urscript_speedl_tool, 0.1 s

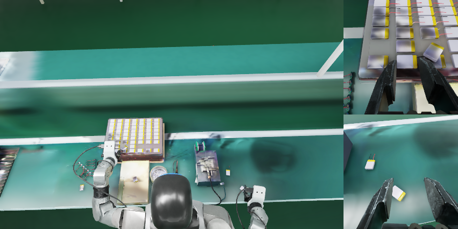R 359 1006 265, 13 48 87, 99 1 -16, 43. L -297 963 432, 0 65 76, 100 0 0, 28. Camera 1066, -1 83 56, 100 2 0

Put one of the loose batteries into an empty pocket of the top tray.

speedl(in_tool([-0.011, -0.038, 0.009, -0.95, -0.57, 0.74]), a=5) # right
rq_move(120) # right
speedl(in_tool([0.006, -0.010, -0.003, 0.00, 0.00, 0.00]), a=5) # left
rq_move(201) # left
